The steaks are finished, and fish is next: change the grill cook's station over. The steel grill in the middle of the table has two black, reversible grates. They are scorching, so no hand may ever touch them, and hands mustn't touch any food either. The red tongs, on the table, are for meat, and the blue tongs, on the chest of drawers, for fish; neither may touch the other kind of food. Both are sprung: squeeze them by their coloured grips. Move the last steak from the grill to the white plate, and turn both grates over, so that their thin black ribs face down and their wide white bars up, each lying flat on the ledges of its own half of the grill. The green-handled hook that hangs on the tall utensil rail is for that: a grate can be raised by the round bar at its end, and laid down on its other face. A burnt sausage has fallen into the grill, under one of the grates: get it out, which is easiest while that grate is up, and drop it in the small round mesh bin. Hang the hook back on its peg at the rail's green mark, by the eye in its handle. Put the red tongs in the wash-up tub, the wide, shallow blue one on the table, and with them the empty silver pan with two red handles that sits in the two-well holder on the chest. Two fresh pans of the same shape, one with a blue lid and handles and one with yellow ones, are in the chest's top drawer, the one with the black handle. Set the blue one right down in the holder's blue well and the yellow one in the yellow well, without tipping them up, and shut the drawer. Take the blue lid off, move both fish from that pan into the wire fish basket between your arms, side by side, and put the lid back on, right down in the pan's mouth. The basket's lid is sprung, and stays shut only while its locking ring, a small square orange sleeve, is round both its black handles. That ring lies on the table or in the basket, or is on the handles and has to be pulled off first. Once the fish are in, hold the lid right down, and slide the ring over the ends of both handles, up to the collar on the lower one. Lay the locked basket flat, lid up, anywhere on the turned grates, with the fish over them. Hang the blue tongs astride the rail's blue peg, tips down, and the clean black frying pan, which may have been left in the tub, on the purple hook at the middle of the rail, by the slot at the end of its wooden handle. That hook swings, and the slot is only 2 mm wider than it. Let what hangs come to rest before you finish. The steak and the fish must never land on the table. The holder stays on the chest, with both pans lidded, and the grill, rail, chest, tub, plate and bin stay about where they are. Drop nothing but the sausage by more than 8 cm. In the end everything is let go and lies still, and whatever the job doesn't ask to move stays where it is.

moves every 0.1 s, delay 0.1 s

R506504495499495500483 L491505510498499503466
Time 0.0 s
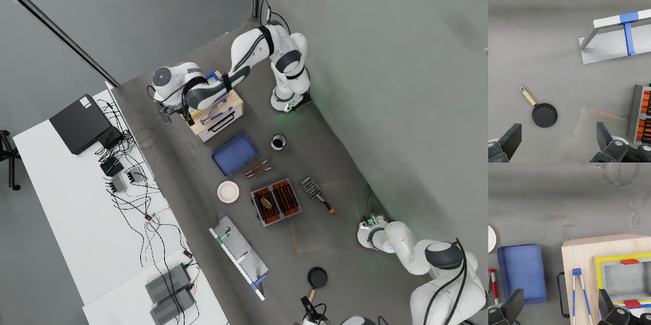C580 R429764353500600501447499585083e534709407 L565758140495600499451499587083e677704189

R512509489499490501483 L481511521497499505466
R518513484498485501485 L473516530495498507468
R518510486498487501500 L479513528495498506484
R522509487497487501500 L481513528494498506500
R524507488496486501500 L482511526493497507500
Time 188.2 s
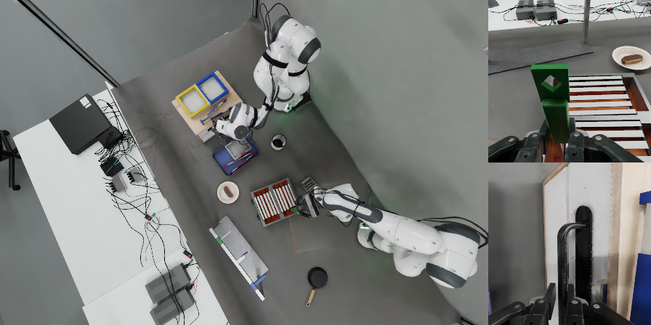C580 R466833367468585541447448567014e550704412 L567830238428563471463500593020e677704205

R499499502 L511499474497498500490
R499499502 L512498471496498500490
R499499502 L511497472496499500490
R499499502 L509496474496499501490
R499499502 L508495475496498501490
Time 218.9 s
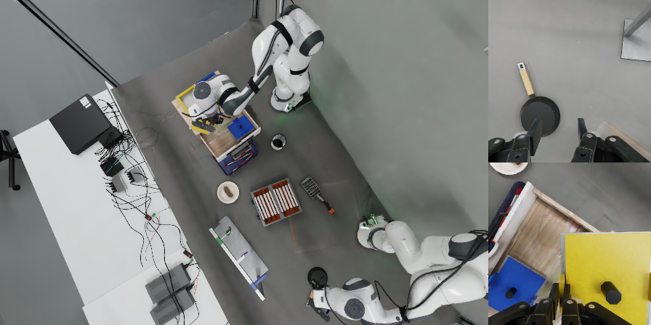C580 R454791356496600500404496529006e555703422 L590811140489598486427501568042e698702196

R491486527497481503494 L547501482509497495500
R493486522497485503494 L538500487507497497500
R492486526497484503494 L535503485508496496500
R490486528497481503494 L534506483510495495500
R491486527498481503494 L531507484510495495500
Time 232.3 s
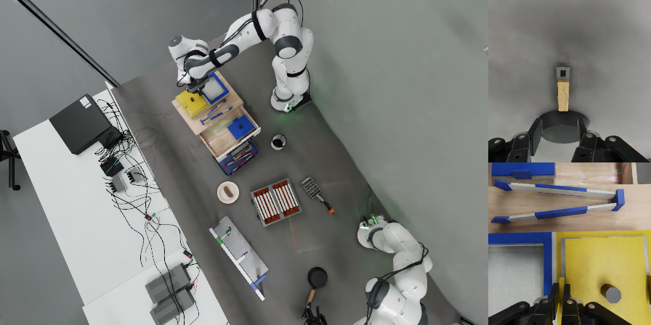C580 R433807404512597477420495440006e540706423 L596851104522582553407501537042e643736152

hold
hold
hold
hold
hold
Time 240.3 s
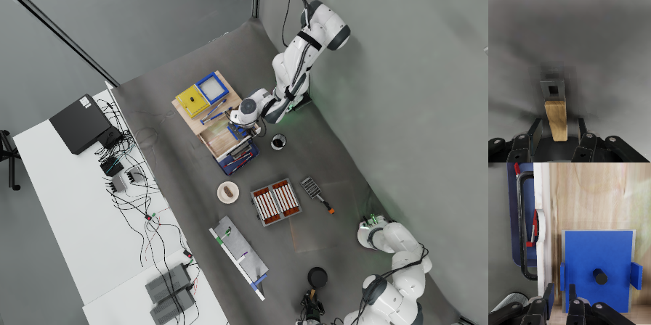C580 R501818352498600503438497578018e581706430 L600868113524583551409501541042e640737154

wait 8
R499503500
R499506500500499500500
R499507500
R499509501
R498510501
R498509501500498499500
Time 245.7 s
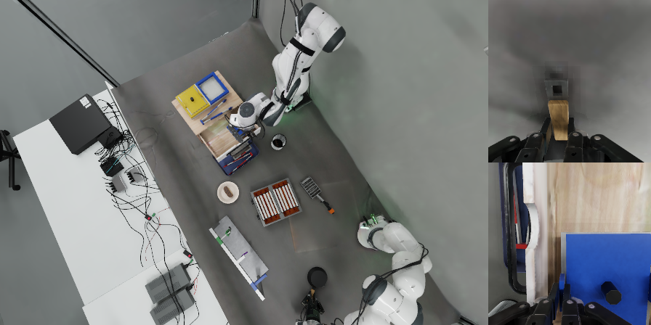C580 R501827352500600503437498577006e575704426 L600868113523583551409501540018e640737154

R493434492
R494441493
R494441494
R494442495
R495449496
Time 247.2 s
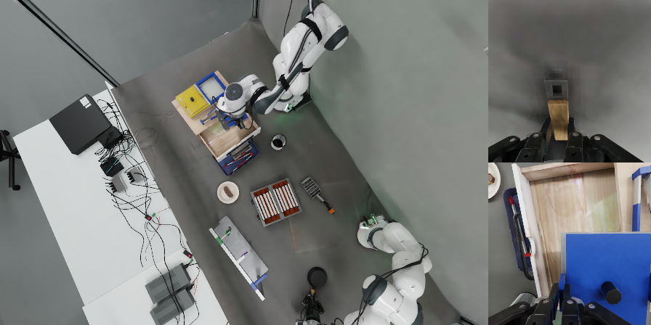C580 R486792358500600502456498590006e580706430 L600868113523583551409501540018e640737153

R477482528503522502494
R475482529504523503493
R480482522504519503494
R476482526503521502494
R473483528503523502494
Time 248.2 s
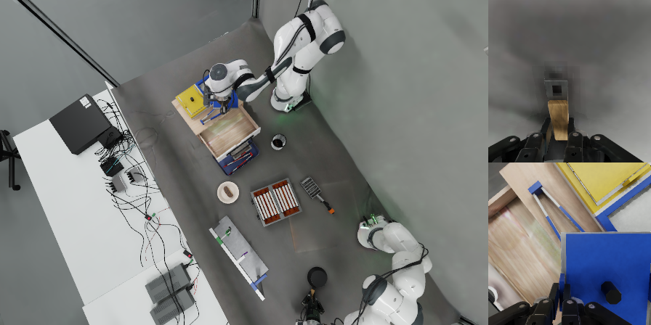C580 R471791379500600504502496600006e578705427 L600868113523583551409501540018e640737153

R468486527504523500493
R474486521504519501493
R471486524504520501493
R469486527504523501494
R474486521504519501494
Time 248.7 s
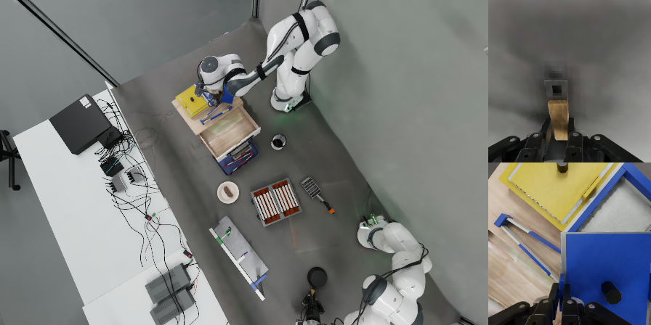C580 R463791388501600506525494597006e574704425 L600868113523583551409501540018e640737153

R470486525503521500493
R467486527504523500494
R472486522504519500494
R470486525504520500494
R468486527504523500494
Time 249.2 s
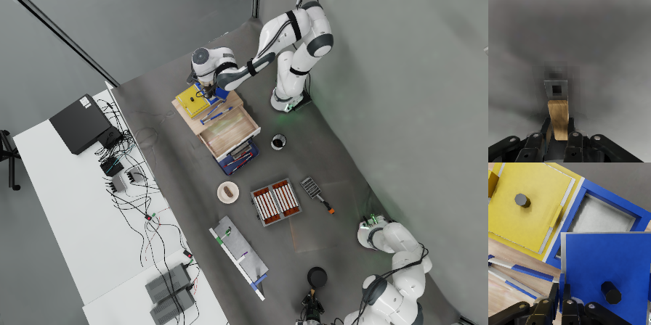C580 R454791397503600506547493588006e568703423 L600868113523583551409501540018e640737153

R474486522504519500494
R472486524504520500494
R472486524504520500494
R474486522504519500494
R475488521504517500494
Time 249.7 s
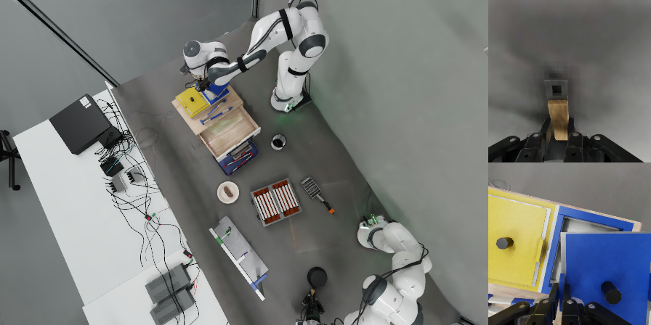C580 R446791406503600507566493575006e561703422 L600868113523583551409501540018e640737153

R478490518504516499494
R480491516504514499494
R483490512504512499494
R487492508504509499494
R491494505504506500494
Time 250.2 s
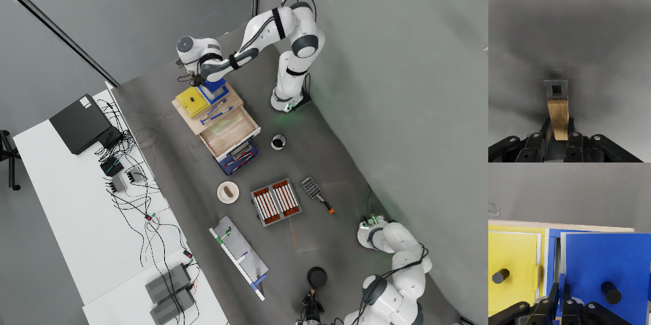C580 R440792411505600508575491565006e556703422 L600868113523583551409501540018e640737153

R493495503504505500494
R494496502505504500494
R493497501505504500494
R493498501505503500494
R493496499504503501494
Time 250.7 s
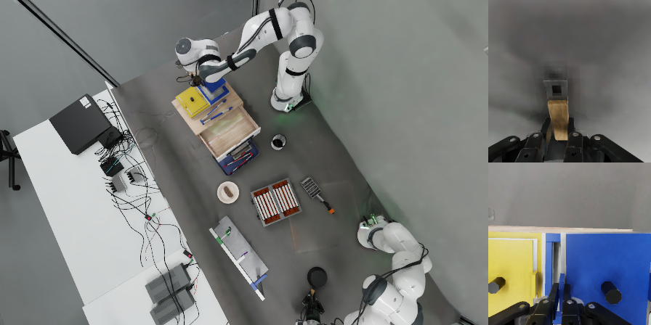C580 R440795413507599510576488564006e553703422 L600868113523583551409501540018e640737153

R493493499503503501494
R494491498503503502494
R494490498503503502494
R494489498503503502494
R494489499503503502494
R495489499503502502494
R495489499503502502494
R495490499503502502494
R495490499503502501494
R495490499503502501494
R495490499503502501494
R495490499503502501494
R495490499503502501494
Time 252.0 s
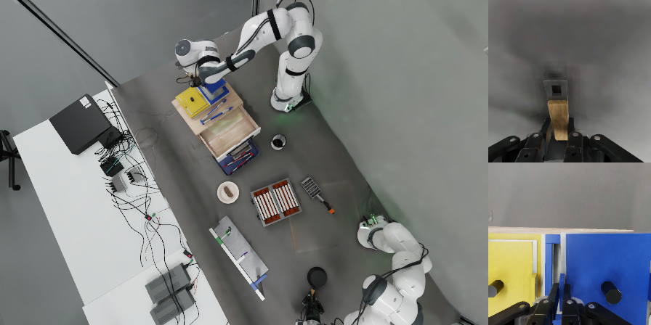C580 R440796413507599510576488563006e552703422 L600868113523583551409501540018e640737153

R495490498503502501494
R496491499
R498494500
R500497501
R500498502
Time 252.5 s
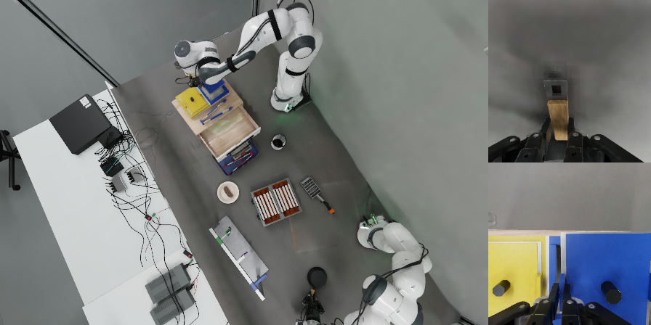C580 R438794412505599512577488562006e552703421 L600868113523583551409501540018e640737154

R501499502
R501502501 L501492500
R501506499 L501482500
R501509498 L500473501
R501512497 L500463501
R500513497500501500494 L494451507495502504490
R500513497 L489442512491504507490
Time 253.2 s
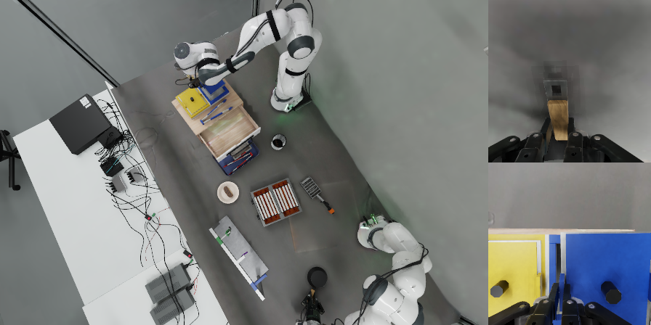C580 R438796411507599512577487562006e551703421 L599865113522583551409500541018e642734155

R501511498 L490446514489504507490
R502510498 L489446519487505508490
R502510497 L489448522485505509490
R502510497 L490452520485504509490
R502508498 L490451522484504510490
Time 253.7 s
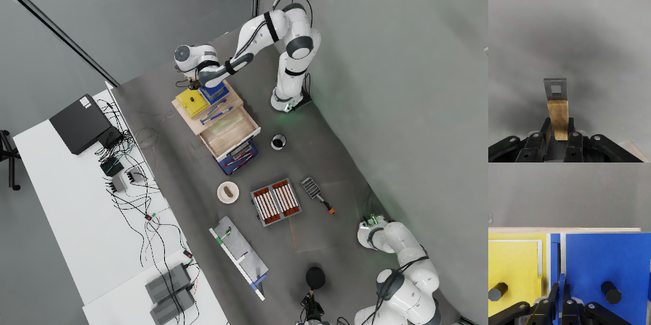C580 R438799410507599512578487562006e550704421 L592850118515591539411495546018e650722165

R502506499 L489449522484505511490
R502504499 L490451520484505510490
R502503499 L488450522484505511490
R502502500 L486450523484504512490
R502501500 L487454521485504511490
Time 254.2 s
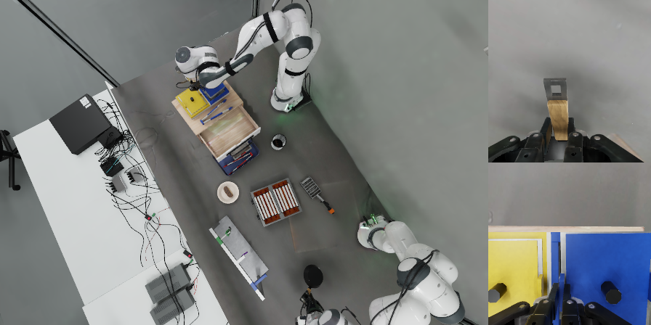C580 R438800410507599512578487562006e550704421 L585837125505598521415493552018e662711177

L484456524485504512490
L481458525484504512490
L481463524485504511490
R502501500 L478466527486504511490
R502500500 L474468528486504512490
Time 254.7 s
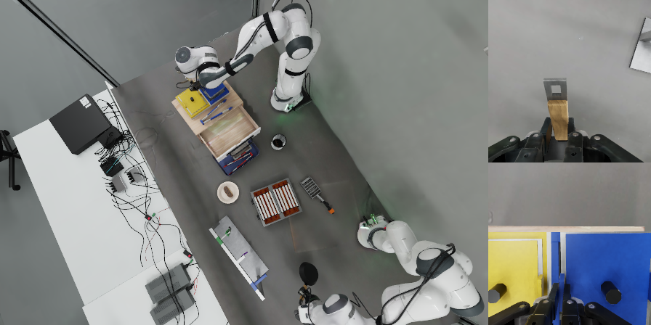C580 R438801410506599512578487562006e550704421 L577827134493600504419491559018e673705185

L475471526486504511490
R502499500 L472475528486504511490
R502499500 L470477529487504511490
R502499500 L468478530487503512490
R502499500 L467479531487503512490
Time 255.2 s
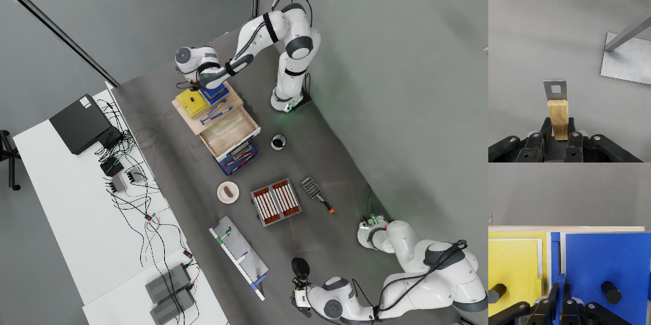C580 R438801410506599512578487562006e550704421 L565823145480597489424492565018e677704189

R502499500 L466480531487503512490
R502499500 L465480532487504511490
R502499500 L475482521491503509490
R502499500 L473483521491503509490
R502499500 L469484520490503510490
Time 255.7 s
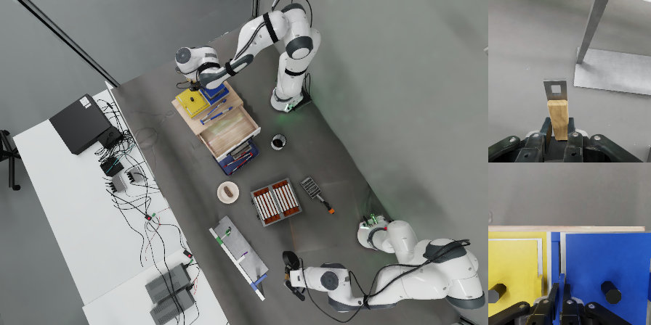C580 R438801410506599512578487562006e550704421 L555820157469592478428493570018e676704191

R502499501 L462485525489503511490
L468488520492502508490
L465489521492502508490
L459487520491502509490
L453486524489503511490
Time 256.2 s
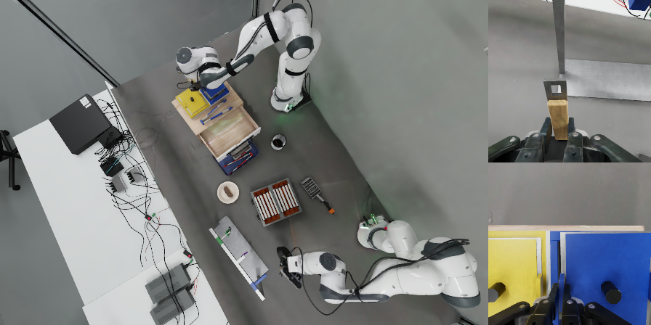C580 R439801410506599512578488562006e550703421 L547819166460586468432495573018e673704192

L460487519492502509490
L458487521492502509490
L456486520490503510490
L453484522488502511490
L449485526489502510490
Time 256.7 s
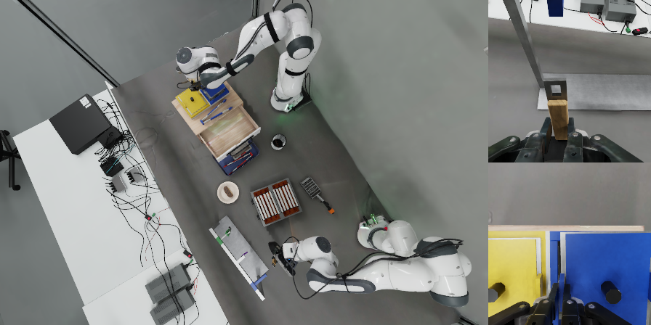C580 R439801410506599512578488561006e551703421 L536818176450578462436496577018e666706192

L446485527490501509490
L454486518492500508490
L456488512494499506490
L457489509496499505490
L464488504497499504490
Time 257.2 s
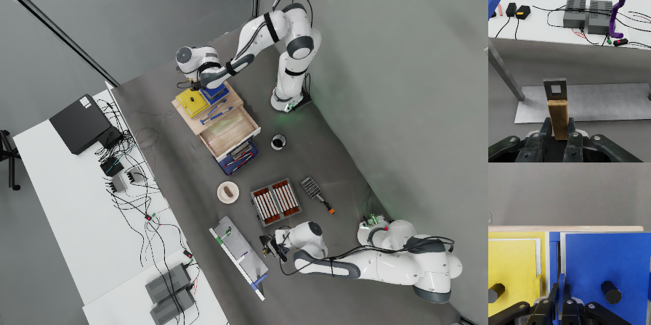C580 R439801410506599512578488561006e551703421 L524819185445573459438498579018e658710193

L464488505497499504490
L466488505497498504490
L467488506497498503490
L472487505497498503490
L474487504497498503490
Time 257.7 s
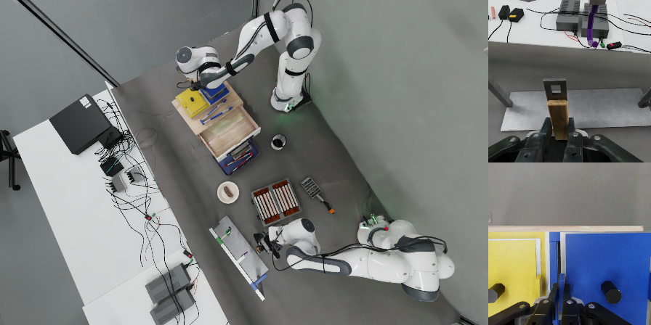C580 R439801410506599512578488561006e551703421 L517819188444572458439498579018e652713193

L476488503497498503490
L477487503498498503490
L478487503498498503490
L479487502498498503490
L479487502498498502490
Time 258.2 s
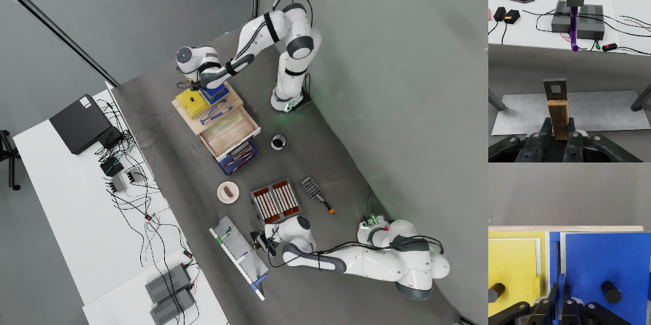C580 R439801410506599512578488561006e551703421 L513820191444571458439498579018e648715194

L480487502498498502490
L482486501498498502490
L485487500498498502490
L487486498498498502490
L488486498498498502490
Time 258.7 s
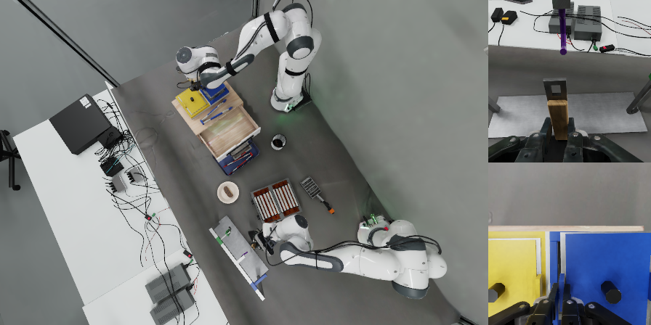C580 R439801410506599512578488562006e551703421 L510820192443571458439498579018e646716194

L489486497498498502490
L489485498498498502490
L489486497498498502490
L489486497498498502490
L489486497498498502490
L489486498498498502490
L489486498498498502490
L490487498
L492490499
L493492498
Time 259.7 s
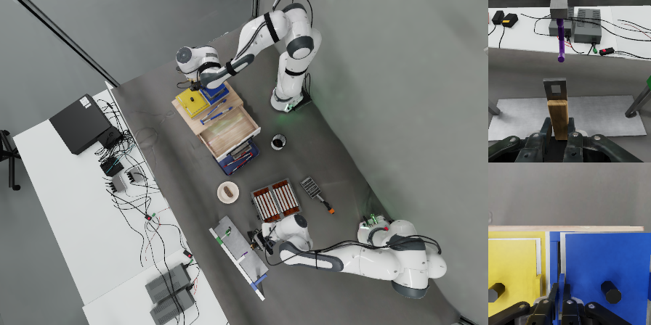C580 R439801410506599512578488562006e551703421 L509819191443570458439498579018e646716194

L494492498
L494492498
L493492498
L493491498
L493491498
L493491498
L494492498
L494492498
L495493499
L495494500
L496495499
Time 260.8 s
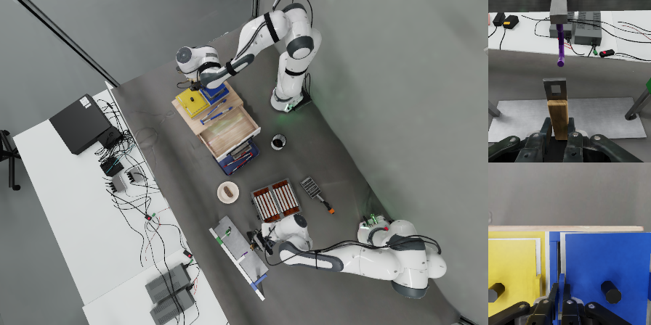C580 R439801410506599512578488562006e551703421 L508818191443570457438498578018e646716194

L496496500
L497497499
L498497499
L498497499
R499500495 L498497499
R498500492 L498497499
R498500488 L498497499
R497500485 L498497499
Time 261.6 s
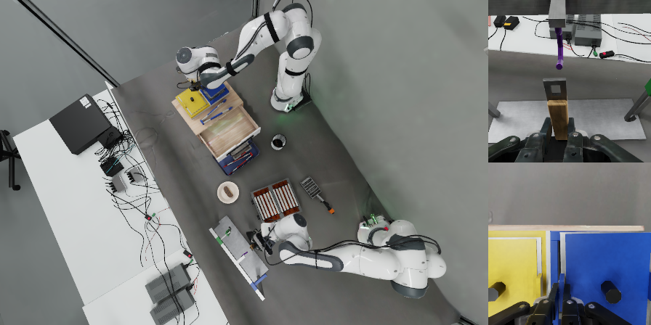C580 R439800409506599512577488562006e551703421 L508817191443570457438498578018e646717194

R497501484 L498498499
R497502483
R496503483500503500494
R495503482500504500494
R496504485500504499494
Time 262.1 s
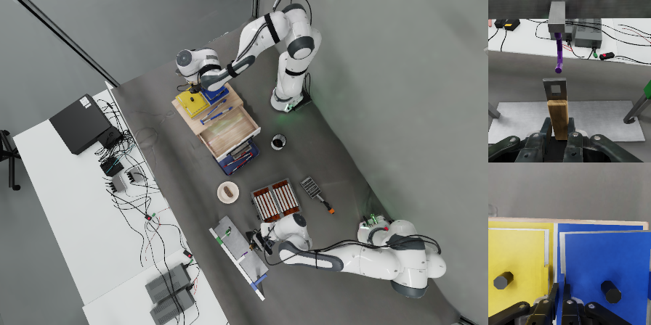C580 R438799406505599512577488563006e551703421 L507817191443569456437497578018e646717194

R497505486500503499494
R497507488
R497508489
R497510493499503499494
R497512496498503499494
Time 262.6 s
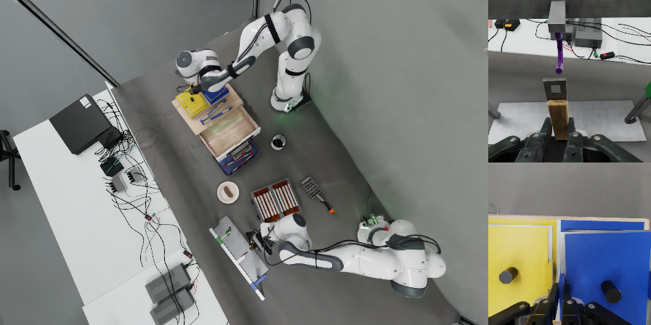C580 R439799404505599513577488563006e551703421 L507817191443569456438498578018e646717194

R497514499497503499494
R497516500496503500494
R497518502495503500494
R498521502494503500494
R498523503494502501494
R499523503494501501493
